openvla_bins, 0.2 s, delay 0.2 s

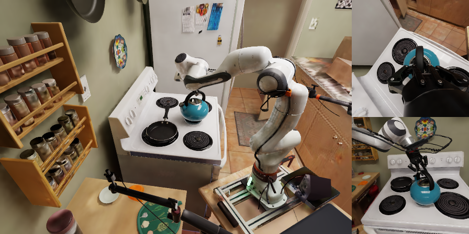R 133 -164 1313, 32 44 84, 45 70 -55, 29. Camera 847, 0 -82 -58

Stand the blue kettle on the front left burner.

129 137 116 127 136 133 0
